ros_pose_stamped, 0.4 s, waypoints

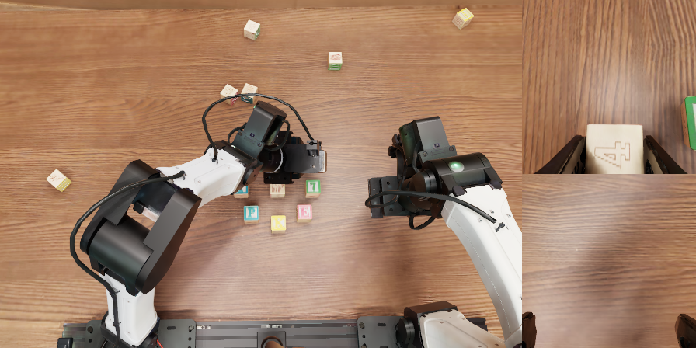R 232 -220 123, 16 1 -99, 1 -100 0, 84. L 345 -63 43, 24 -65 -72, -95 0 -31, 31. Camera 16 33 895, 33 -1 -94, -1 -100 1
right_pose: {position: {x: 0.2324, y: -0.2196, z: 0.1230}, orientation: {x: -0.997, y: -0.005, z: -0.080, w: 0.002}}
right_gripper: {position: 0.0838}
left_pose: {position: {x: 0.3451, y: -0.0630, z: 0.0433}, orientation: {x: 0.617, y: -0.692, z: 0.348, w: 0.139}}
left_gripper: {position: 0.0306}

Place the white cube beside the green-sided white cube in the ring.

right_pose: {position: {x: 0.2323, y: -0.2196, z: 0.1230}, orientation: {x: -0.997, y: -0.005, z: -0.080, w: 0.002}}
right_gripper: {position: 0.0850}
left_pose: {position: {x: 0.3415, y: -0.0589, z: 0.0264}, orientation: {x: 0.624, y: -0.694, z: 0.328, w: 0.143}}
left_gripper: {position: 0.0433}
